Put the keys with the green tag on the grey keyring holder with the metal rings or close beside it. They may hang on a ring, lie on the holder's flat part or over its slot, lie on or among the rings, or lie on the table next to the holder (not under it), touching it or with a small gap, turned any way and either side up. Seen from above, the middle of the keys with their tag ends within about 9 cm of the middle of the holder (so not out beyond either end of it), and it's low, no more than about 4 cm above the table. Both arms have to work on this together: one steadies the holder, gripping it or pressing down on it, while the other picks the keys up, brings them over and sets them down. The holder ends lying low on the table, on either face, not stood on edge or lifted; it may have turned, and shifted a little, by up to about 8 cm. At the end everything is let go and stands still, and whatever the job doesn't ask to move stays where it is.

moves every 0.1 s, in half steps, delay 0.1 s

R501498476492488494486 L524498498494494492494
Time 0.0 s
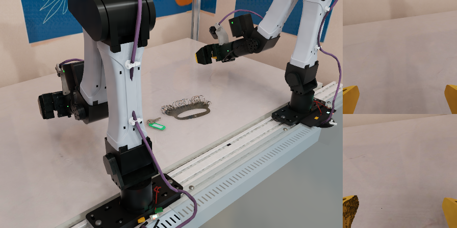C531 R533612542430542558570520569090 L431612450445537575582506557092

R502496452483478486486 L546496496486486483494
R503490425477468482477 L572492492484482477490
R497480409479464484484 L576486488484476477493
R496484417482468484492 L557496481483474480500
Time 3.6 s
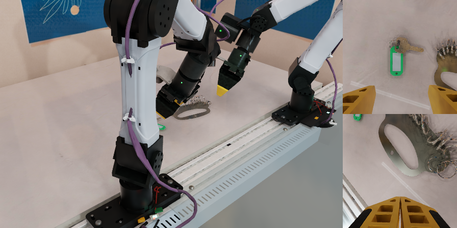C531 R537614472452582468519545587000 L502615446462590523548497588057

R499492493 L494498487492500506500
R502498496 L495498491495500504500
L496498495
hold
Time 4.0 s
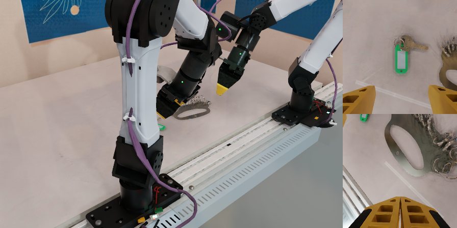C531 R537613471452581466519547586000 L502615444461590520548501588057

hold
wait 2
R480506504503502503500 L486518517503502500500
R461512504502502506500 L473536533504504499500
R441524505504502507500 L468554537507506499500
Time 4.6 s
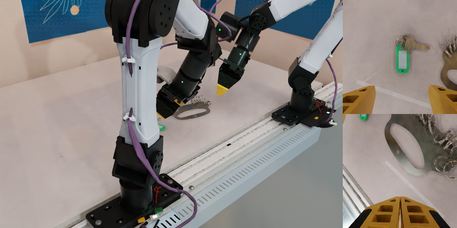C531 R535616470454582465520548585000 L500616446461590521548501588057

R428528508506502513500 L466568534506506501500
R438534510506502513500 L478564524504506499500
R454538510506502510500 L485554520504506499500
R469534510508502509500 L490544516504504499500
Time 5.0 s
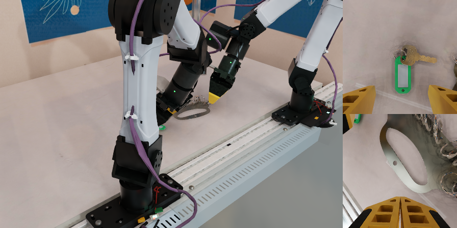C531 R529621470454581464519549585000 L497624447460589521549502587057

R484532506507502505500 L492538512
R494528505505502503500 L491534508
R504528505506502501500 L490532503500502500500
R507526505504502499500 L488526502500502500491
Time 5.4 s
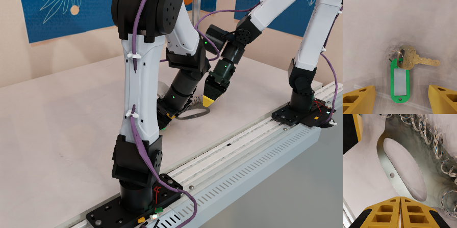C531 R527623470453580464518549585000 L497628448460589521549501587055

R508522506504502499500 L491520502500502500491
R507520505504502499500 L490516501500500500495
R508518504504502499500 L490516501
R509518505506502498500 L490516501
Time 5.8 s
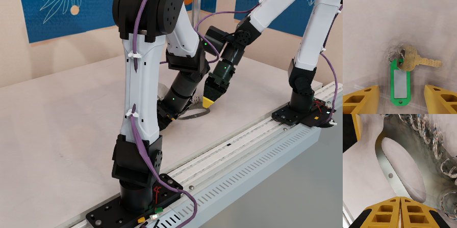C531 R527624470452580464518549585000 L497628448460589521549502587048

R509518505506502498500 L491514502
R512532505504502499500 L493512501500502500480
R512542508 L494510499500502500480
R508532506 L496508495497502500462
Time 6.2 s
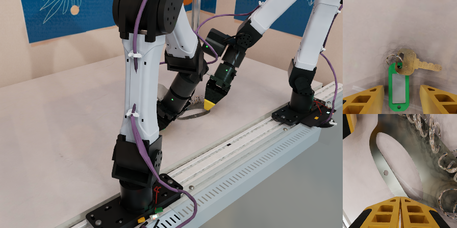C531 R528627470453581464519549585000 L496629449460589522550500587029

R502518506 L499508493497500500471
R512520505503502495500 L501508492496500498480
R517520504504502492500 L501508492497500497480
R518520503504502492500 L501508492497500497480
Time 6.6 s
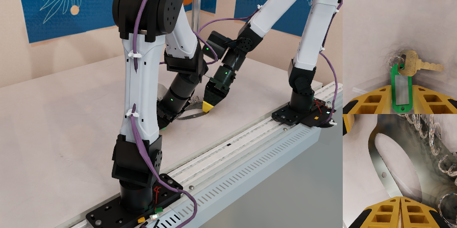C531 R527627470450579464516549586000 L496629449460589523550500587021

R519520505504502492500 L501488492
R518520503502502490500 L501472492
R521520503502502490500 L502466493
R521520503502502490500 L503454495
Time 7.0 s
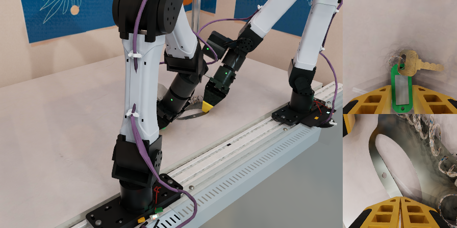C531 R526627470449578465516549586000 L495629449460589523550501587021

R521520503502502490500 L506446495
R520520502501502489500 L508438501
R523520502503502487500 L511436509
R523520502503502487500 L512436511505500496490
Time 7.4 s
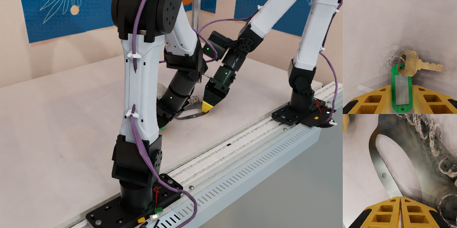C531 R526627470449578465516549586000 L495626448459589519550504587021

R521518503503502487500 L512440511506500498490
R521518503503502487500 L511440509506500498490
R518518503502502490500 L511440509507500496490
R518518503502502490500 L511442509507498496490
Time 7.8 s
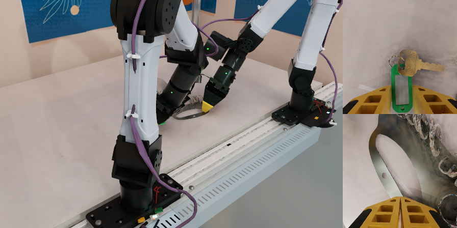C531 R526627470449578465516549586000 L495624448459589518550505586021

R518518503502502490500 L511448509507498496490
R518518503502502490500 L511454509507498496490
R520518502502502490500 L509458508507498496490
R520518502502502490500 L511458509509498495490
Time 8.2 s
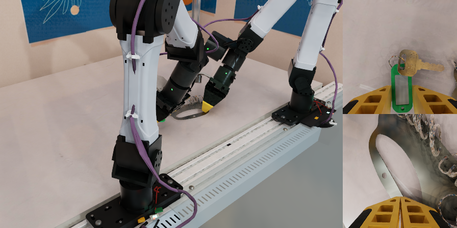C531 R526627470449578465516549586000 L495622448459589518550506586021

R520518502502502490500 L511458509509500495490
R520518502501502489500 L508464509509498495490
R520518502501502489500 L507476505506498498490
R520518502501502489500 L504492499
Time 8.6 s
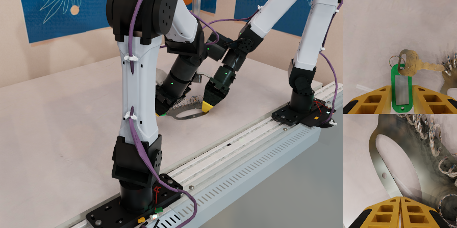C531 R526627470449578465516549586000 L496617450460589521549501587021

R520518502502502490500 L503502497
R518516503502502490500 L503502497
R518518503502502490500
R520518502502502490500
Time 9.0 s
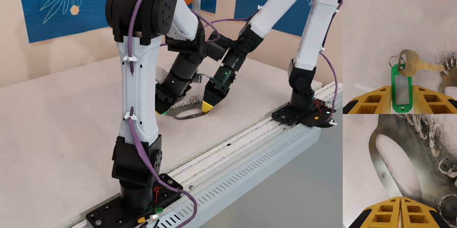C531 R526627470448578465516549586000 L497617449460589521549501587021

R520518502502502490500
R520518502502502490500
R520518502501502489500 L519498510500508500490
R520518502501502489500 L538492518500512500490
R520518502501502489500 L560492531502518499490
R518516503502502490500 L572500539500518500490
R518516503502502490500 L558512529497514503490
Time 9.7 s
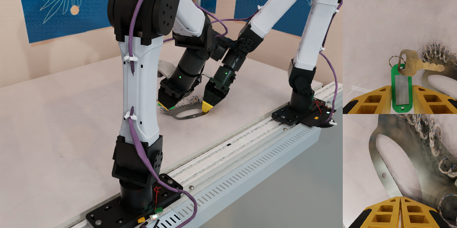C531 R526627470448578465516549586000 L507614455464589528557497582021

R518518503502502490500 L553532529497516503490
R518516503502502490500 L550544529498518501490
R518518503502502490500 L536560522497518503490
R520518502502502490500 L528568518497518503490
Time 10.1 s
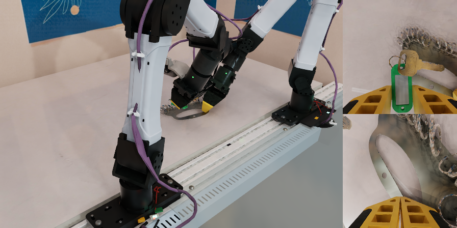C531 R526627470448578465516549586000 L513619456465589528562500578021

R518518503502502490500 L516562513498514501490
R520518502502502490500 L507560505497510503490
R520518502501502489500 L502552499495508504490
R520518502501502489500 L500544497494506502490
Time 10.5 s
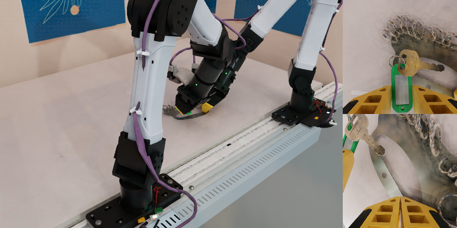C531 R526627470448578465516549586000 L514623457465589529565500576021

R520518502501502489500 L500536497496506501514
R518518503502502490500 L499532498497504503513
R518516503502502490500 L497532497497504503512
R520518502502502490500 L497532497497504503500
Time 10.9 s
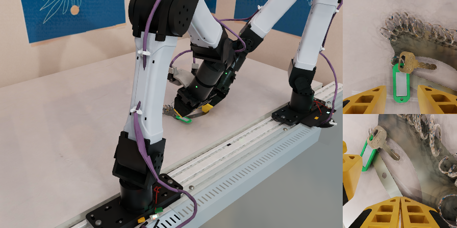C531 R526627470448578465516549586000 L514623457466589530565499576034

R520518502502502490500 L498532494495504504500
R518518503502502490500 L496528495494504502500
R520518502502502490500 L500500497
R520518502501502489500 L502474499
